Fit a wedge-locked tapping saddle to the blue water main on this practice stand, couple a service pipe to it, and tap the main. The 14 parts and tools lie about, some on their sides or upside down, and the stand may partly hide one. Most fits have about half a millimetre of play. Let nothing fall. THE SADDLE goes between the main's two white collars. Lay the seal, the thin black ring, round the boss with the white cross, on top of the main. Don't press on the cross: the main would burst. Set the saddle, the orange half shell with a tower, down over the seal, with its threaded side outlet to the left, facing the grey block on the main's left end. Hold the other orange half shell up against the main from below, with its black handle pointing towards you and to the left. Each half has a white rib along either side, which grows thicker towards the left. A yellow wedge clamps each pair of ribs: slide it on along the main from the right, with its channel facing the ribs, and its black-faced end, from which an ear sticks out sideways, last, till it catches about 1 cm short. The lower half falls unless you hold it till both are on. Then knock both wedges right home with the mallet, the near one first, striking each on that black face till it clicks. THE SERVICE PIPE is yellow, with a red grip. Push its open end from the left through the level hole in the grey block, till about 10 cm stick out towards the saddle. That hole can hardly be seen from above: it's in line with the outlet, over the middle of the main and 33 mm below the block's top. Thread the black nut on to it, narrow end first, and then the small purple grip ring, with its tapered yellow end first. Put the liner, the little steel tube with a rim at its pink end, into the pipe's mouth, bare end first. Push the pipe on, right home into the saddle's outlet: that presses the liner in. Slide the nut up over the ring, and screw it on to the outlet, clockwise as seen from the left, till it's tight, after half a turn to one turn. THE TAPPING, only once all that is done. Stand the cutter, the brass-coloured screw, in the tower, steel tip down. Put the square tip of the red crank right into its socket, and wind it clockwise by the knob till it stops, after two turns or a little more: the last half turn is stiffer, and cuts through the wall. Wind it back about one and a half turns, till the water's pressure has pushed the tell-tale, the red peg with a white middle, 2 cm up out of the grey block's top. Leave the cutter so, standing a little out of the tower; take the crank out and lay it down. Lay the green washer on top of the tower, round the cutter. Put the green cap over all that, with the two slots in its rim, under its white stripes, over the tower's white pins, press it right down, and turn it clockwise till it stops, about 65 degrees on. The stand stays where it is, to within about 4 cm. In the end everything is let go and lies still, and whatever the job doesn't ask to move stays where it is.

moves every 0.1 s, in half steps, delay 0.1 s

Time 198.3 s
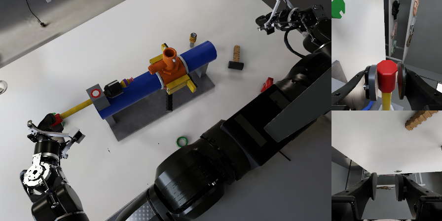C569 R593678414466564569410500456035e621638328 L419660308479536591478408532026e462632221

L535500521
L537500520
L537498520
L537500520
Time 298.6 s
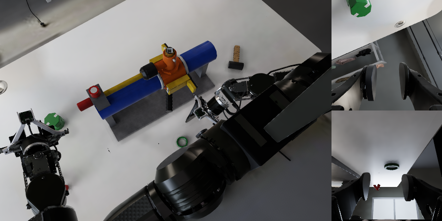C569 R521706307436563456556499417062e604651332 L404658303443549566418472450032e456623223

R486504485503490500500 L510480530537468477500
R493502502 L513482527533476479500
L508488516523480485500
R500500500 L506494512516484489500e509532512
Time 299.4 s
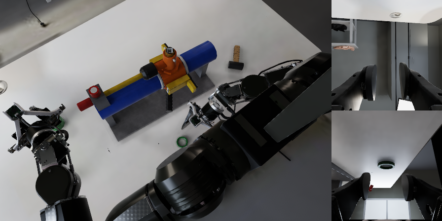C569 R520706305438564454560501420062e599651335 L404653307434542562431500427032e457631227

L505504504
L505502504
L503502502
hold
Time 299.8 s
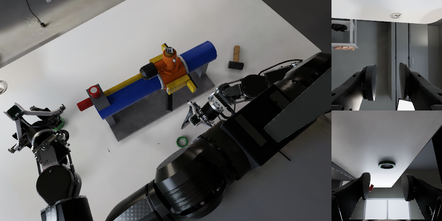C569 R520706305438564454560500420062e599651336 L404654307434542562431500427032e457631227

hold
hold
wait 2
R492508494
R482516487498500499500
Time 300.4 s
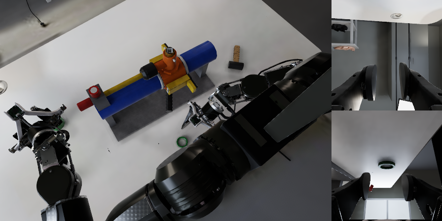C569 R520707305438564454559500420062e598652335 L404654307434542562431500427032e457631227

R475524479
R469526475
R473522480
R477516483
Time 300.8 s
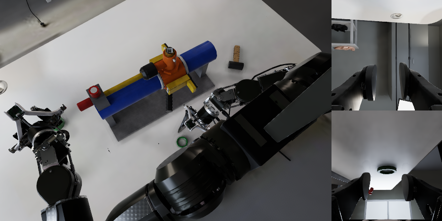C569 R516712302439564454559499419062e595654334 L404654307434542562431500427032e457631227

R486508489
R492502494
R497500498
hold
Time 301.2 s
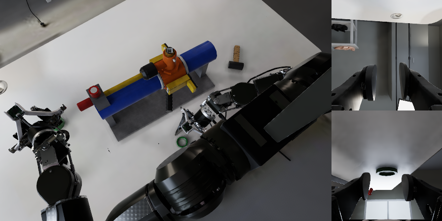C569 R514713301439564454559499419062e593656333 L404654307434542562431500427032e457631227

hold
R498504499
R498506499
R500506497
R500504497
R500504497
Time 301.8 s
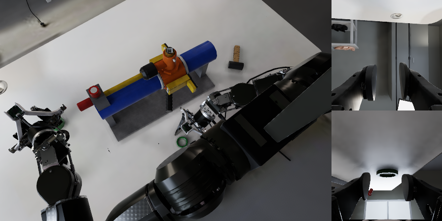C569 R514713301438564454559499419062e592656332 L404654307434542562431500427032e457631227

R500506497
R501506496
R501504496
R500504497
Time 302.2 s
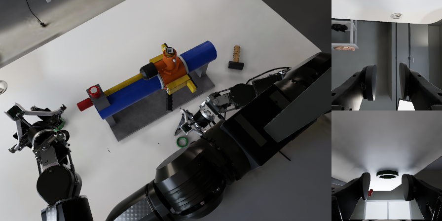C569 R514714301438564454559500419062e592656332 L404654307434542562431500427032e457631227

R501506498
R501506498
R502504497
R502506497
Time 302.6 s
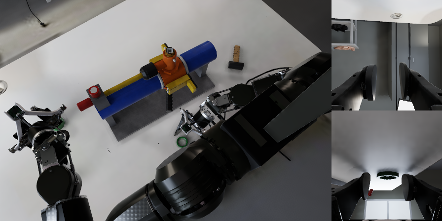C569 R513715301438564454559500419062e592656332 L404654307434542562431500427032e457631227

R501508498
R501510498
R500500500500500500500
R500500500
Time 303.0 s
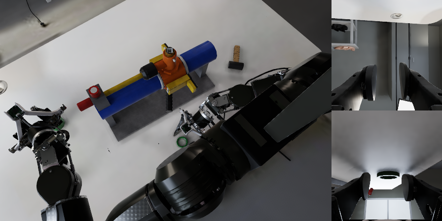C569 R513715301437562454559500419062e592656332 L404654307434542562431500427032e457631227

hold
hold
R506500499
R511496498501500496500
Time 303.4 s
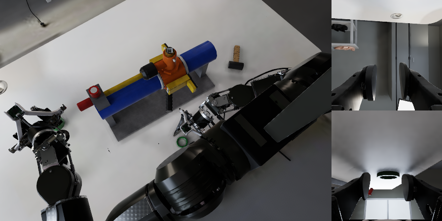C569 R513715301437563454559500419062e592656332 L404654307434542562431500427032e457631227

R510498500501500496465
R506498502501500498466
R503502502500500500479
R503500502500500500487
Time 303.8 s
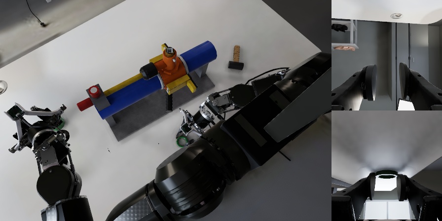C569 R513714301438564454560500420041e592656332 L404654307434542562431500427032e457631227

R503500500498500499487
R503500500498500499487
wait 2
R496474502500500503490
R492448501500500507490
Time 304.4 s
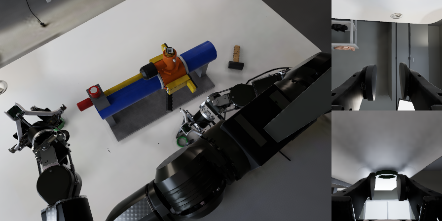C569 R514713300439564454560499420041e593656333 L404654307434542562431500427032e457631227

R482406507501502508490
R478382516504506508490
R467370535506514509490
R466374552508520506490
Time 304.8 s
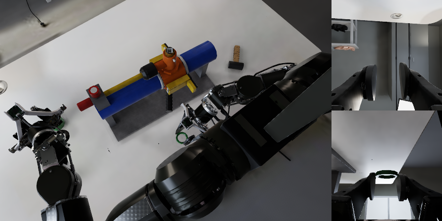C569 R511696301436563456557501418041e594653335 L404654307434542562431500427032e457631227

R469380569508524503490
R470380577508524503490
R475386591508526503490
R477386595508526506490
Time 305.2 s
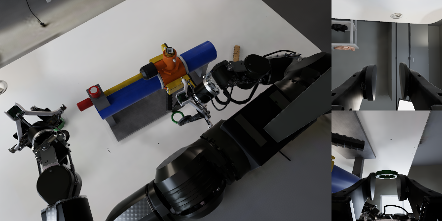C569 R507674314430564469542502409041e591649343 L404654307434542562431500427032e457631227

R481390600506528505490
R482390601505528504490
R483392604505528504490
R483394604502530504490
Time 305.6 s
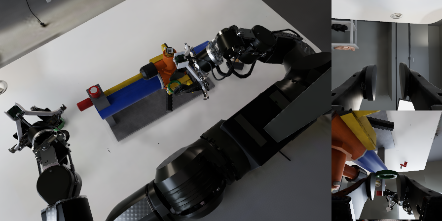C569 R504654331426565482524501403041e587640353 L404654307434542562431500427032e457631227

R484402605500530503490
R487410602500528500490e489426542
R491454580500522500490e503448527
R496492562501516498490
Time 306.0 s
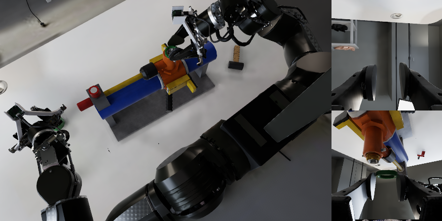C569 R502636352423564497504500400041e585629361 L404654307434542562431500427032e457631227

R500528527498506499490
R497536508
R500528497
R501514498
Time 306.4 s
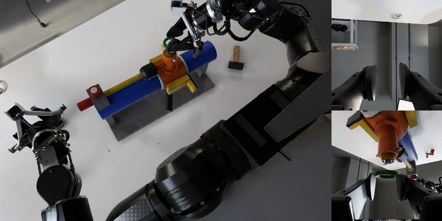C569 R501640355423564499501500400041e586628361 L404654307434542562431500427032e457631227

hold
hold
R498516496
R498528493
R500534493
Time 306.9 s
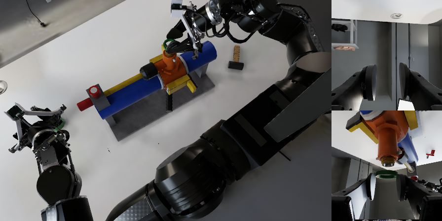C569 R501642356423564500500500400041e587629360 L404654307434542562431500427032e457631227

R500532497500500500490
R500528500
R501528498
R501520498
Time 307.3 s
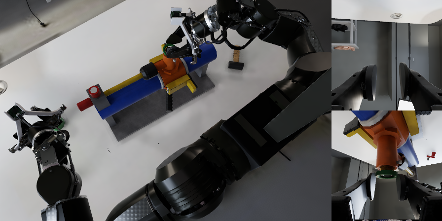C569 R501647355423563500501500400041e588631359 L404654307434542562431500427032e457631227

R500510500
R498502499502500501514
R498502499502500501512
R498502499500500500508
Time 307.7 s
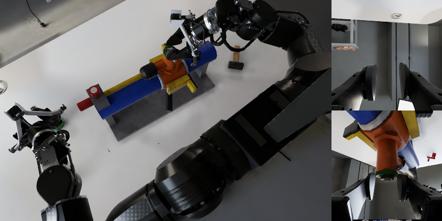C569 R501649355423563500500500400047e589632358 L404654307434542562431500427032e457631227

hold
hold
hold
R519486504503500500500 L497520500500498497540
R537472507504502498500 L492542501499496494540
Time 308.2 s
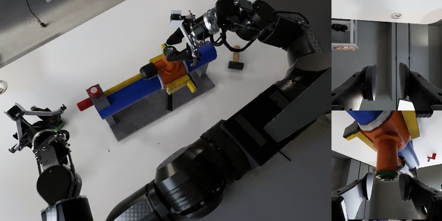C569 R502649355423564500501500400051e591631358 L404654308434542563431500428046e458633228

R572474531502514497500 L484578505498492493531
R596482551501524498500 L482602511498490493512
R610514576501536496500 L489616522497490490500
R612542588499542492500 L496618529499490492500
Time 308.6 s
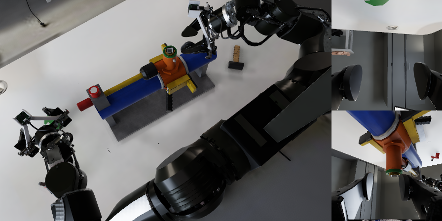C569 R517645363423563510488501401051e604625354 L401673308433547557436501423076e460641234

R610554591498544493500 L502610534499490494500
R607552594501544496500 L507606535496490495500
R608552592501544496500 L508586533498492496500
R607552591501542496500 L507568530500494497500e525538561
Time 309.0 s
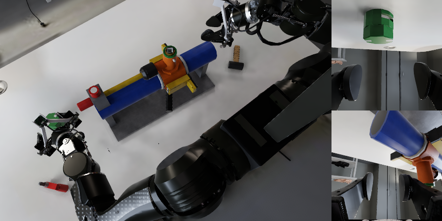C569 R535653381429563532460501408051e619618346 L401694313430550551441501419076e464650245

R606550588500542497500e534476471 L504546525e520528547
R605548587500542500500e523486475 L503532520503494500500
R599550581500542503500 L497510510
R596550576500540503500 L497498508
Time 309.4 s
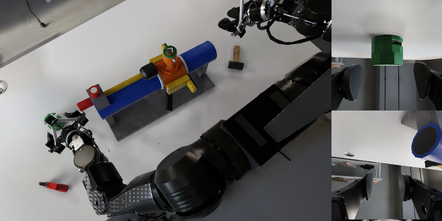C569 R555662399440561552436502423051e625614341 L403702316430551550443501418076e468655252

R581536565502534504500 L492492504
R569528558502530504500 L492494501
R549518541502522504500 L494494501
R531514528501516506500 L494494501
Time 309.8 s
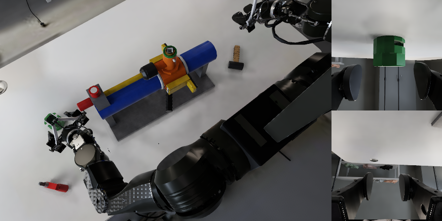C569 R568667410450559563423502437051e626615340 L403701316430551550443501418076e468655252

R514506515499508504500e499524492 L496496502
R505502506e499520492 L496496502
hold
R501504498
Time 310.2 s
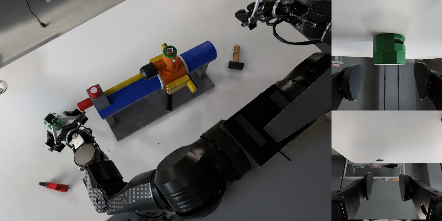C569 R571668413452558566420500441051e626617339 L402701317429550550443501418076e468655253

hold
hold
hold
L489510502
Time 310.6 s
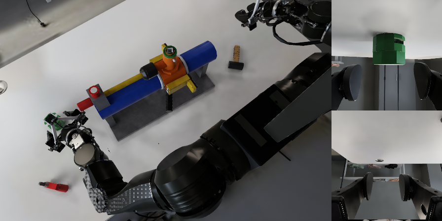C569 R571668413452558566419500441051e626618339 L402701317429550550443501418076e467655253

L478520503497498498500
L469526512
L467522525
L473516530
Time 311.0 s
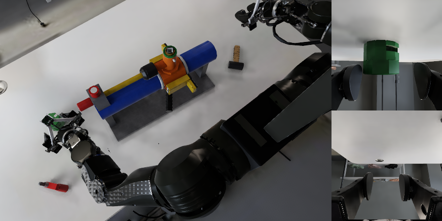C569 R571668413452558566419500441051e626618339 L396706317429552547444500417076e466653261

L480508530502502501500
L491498526
L500494517502504501500
L501494508502504501466
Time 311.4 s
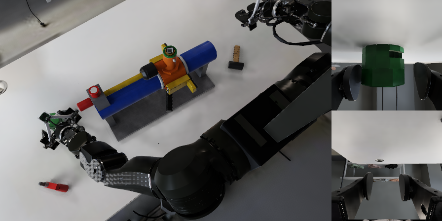C569 R571668413452558566419500441051e626618339 L394707321429551548444500417076e465651270

L500498503502502501466
L500500503500502500479
L500500503500502500487
L500498503500502500487
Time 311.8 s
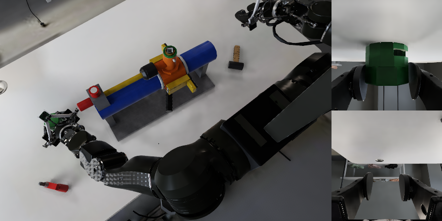C569 R571668413452558566419500441051e626618339 L394707321429551549443500418056e465651271

L502498501500502500487
hold
hold
hold
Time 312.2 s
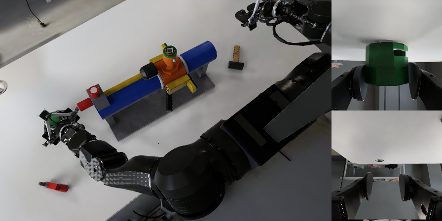C569 R571668413452558566419500441051e626618339 L394706322429550550443501418056e465651270

hold
L497474500502500504490
L496446505505502506490
L502410514504512505490
L508394516502518501490
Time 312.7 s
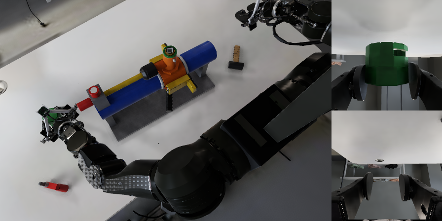C569 R571668413452558566419500441051e626618339 L395698325431549553439501421056e463651264

L525392541501534498490
L539402558500546497490
L554406575498552496490
L561402582501552496490
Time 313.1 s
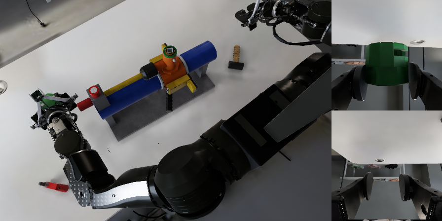C569 R571668413452558566419500441051e626618339 L402682333448553567422502438056e459646257

L568402580502550497490
L575404577503548500490
L587410571503550500490e489482534
L594414564503550500490e494486538
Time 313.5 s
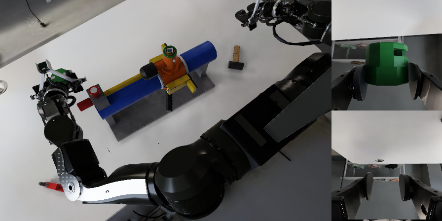C569 R571668413452558566419500441051e626618339 L419665348480556581404504474056e454640261

L608420555506550499490
L616422545507550500490
L620432529508552503490
L626438521508552503490
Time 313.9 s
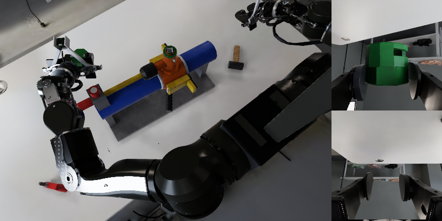C569 R571668413452558566419500441051e626618339 L438653355506555584400505504056e453638265

L629444513506550502490
L630444512508550503490
L630442509508550503490
L628442508508550503490
